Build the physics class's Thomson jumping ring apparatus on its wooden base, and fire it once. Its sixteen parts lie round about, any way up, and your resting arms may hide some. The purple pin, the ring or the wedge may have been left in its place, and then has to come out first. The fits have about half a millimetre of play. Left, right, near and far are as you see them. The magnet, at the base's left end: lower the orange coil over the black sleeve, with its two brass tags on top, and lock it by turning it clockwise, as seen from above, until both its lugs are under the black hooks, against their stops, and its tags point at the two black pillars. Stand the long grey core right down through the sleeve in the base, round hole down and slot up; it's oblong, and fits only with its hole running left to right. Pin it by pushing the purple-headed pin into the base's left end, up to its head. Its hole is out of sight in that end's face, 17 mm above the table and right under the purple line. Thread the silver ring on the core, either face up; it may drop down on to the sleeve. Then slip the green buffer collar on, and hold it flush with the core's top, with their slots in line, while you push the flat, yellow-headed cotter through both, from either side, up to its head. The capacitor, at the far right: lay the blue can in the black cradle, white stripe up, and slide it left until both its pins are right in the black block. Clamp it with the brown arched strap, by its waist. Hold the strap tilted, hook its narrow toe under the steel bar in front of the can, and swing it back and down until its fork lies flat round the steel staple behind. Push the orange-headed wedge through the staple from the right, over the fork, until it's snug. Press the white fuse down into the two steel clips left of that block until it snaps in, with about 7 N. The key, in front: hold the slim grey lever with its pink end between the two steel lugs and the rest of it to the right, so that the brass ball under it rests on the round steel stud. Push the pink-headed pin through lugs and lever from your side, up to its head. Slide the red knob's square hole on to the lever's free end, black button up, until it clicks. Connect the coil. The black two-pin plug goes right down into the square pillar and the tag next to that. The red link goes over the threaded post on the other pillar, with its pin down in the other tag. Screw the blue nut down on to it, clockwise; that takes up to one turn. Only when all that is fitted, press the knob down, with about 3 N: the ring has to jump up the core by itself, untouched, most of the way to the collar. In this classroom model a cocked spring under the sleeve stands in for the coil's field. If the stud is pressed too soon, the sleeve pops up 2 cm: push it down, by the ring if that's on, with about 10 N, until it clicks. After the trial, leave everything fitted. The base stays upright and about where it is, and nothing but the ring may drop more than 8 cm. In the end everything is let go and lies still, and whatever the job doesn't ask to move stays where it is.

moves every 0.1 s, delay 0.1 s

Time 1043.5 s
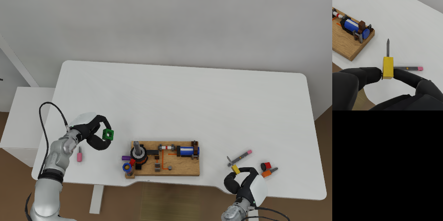C563 R554758321471568567584483552016e549738240 L441748354556583505497497600037e414698281

R476489506501487501490 L527480496501501482490
R472487508501485501490 L530481495501502480490
R475487507502487501490 L527482496501502482490
R471486508502487503490 L527480496502502482490
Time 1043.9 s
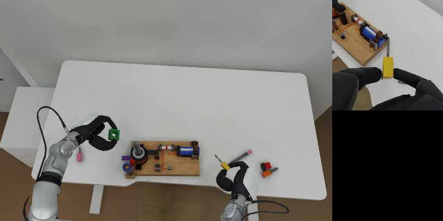C563 R545756324460569560573484567016e554734243 L447745352569572504495499600037e413699280

R468484510502485503490 L528479495501502480490
R475485509502488501490 L525482495501502482490e496510496
R474488509501487501490 L525481496502502481490e496511496
R468489510501484501490 L527478495502502480490
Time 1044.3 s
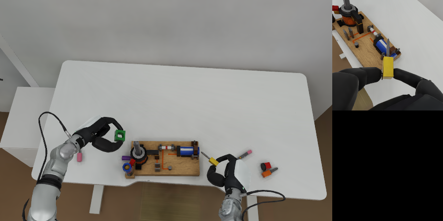C563 R536752327450568554562484577016e558730247 L452744350579561503495502600037e412701279

R476490509501487501490 L525478496503502482490
R476493510500487502490 L524480495502501481490
R473493512499486501490 L524483493502501479490
R478493512500488501490e507486520 L522484494502501482490
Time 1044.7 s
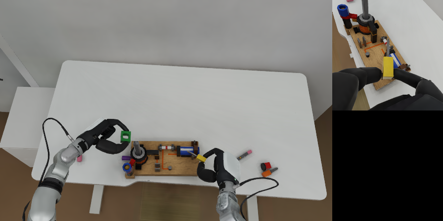C563 R523749331439568541542483589016e561726255 L458742348590544503495504600037e411705278

R477495512499488501490e505486521 L520488495502501484490
R473494514499487502490 L519493495502501484490
R477492514500489502490 L516494496502500486490
R476496514499488501490 L512494498503501490490
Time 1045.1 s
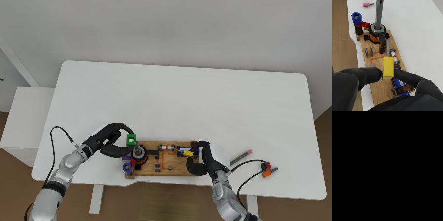C563 R514748334433568530527485595016e562722263 L462744346594533503495506600037e411707277

R474495517500486500490 L509496500503501494490
R478494518501489500490 L507497501502501495490
R480497518500490501490 L504494501502500496490
R480498518500491501490 L504493501502500496490
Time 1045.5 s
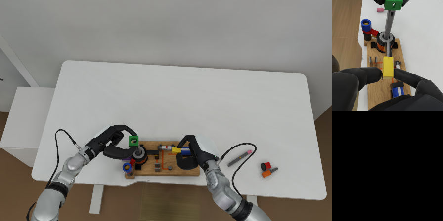C563 R504749338430570516510487599016e560720271 L463745346595531503495504600037e411709278

R481497519501491501490 L504493500501500496490
R490496514501495501490 L504493500501501496490
R492494513502498502490 L504493499501501497490
R491491513502499502490 L504493500501500497490
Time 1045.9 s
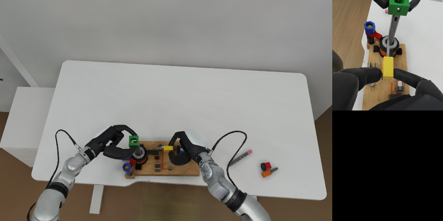C563 R499752341430571507500490599016e557720277 L463745346595530503495504600037e411709278

R490490513503499502490 L503494500
R493490513503500502490 L502496501
R495489511502500502490 L501498501
R495487511502501503490
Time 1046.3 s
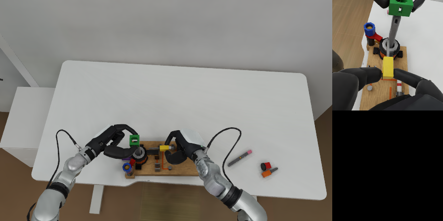C563 R495753342430571505496490599016e555721279 L464743346596528503495504600037e411710278

R494486510503502503490
R493487509503502503490
R494486510503503503490
R496485510504502503490
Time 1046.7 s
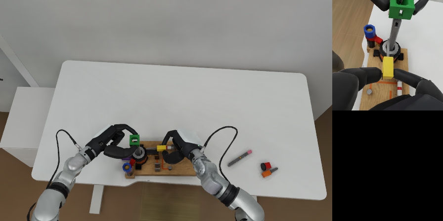C563 R492753342430571504496491599016e554721281 L464743346596528504495504600037e411710278

R499485510504502503490
R501485509504502503490
R501485510503502503490
R501485510503503503490
R501486510503503503490
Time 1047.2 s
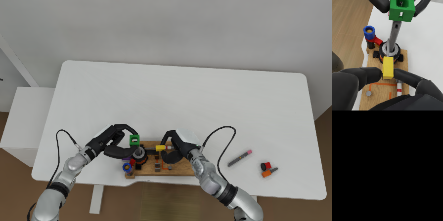C563 R492752343430571504496490599016e553721281 L464743346596528504495504600037e411710278

R501488507503502503490
R500491505
R500495502
hold
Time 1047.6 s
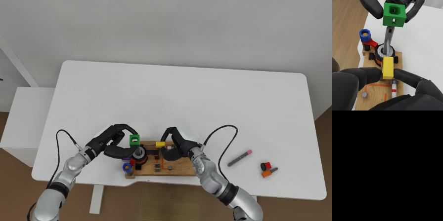C563 R492750345428570507498487599016e553721282 L464743346596528504495504600037e411710278

hold
hold
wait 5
R499500500 L500502500500501500490
R498500500 L500504500
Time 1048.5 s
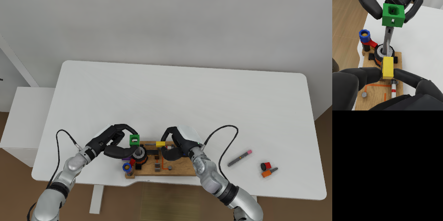C563 R492750345428569508498487599016e553721282 L465744346596528503496504600037e411710279

R497500500499500500490 L500505500500502500490
R497500500 L500504500500502500490
R497500500 L499505500
R497500500 L498505500
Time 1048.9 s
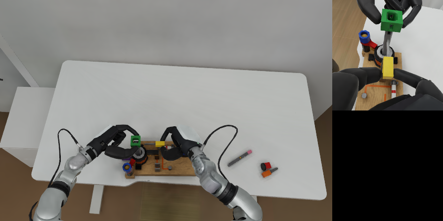C563 R492749345428569507498487599016e553721282 L465746346596528501498505600037e412711279

R496500500 L498505500
R496501500 L499505499
R497501500499500499490 L499506499
R497501500 L499506499
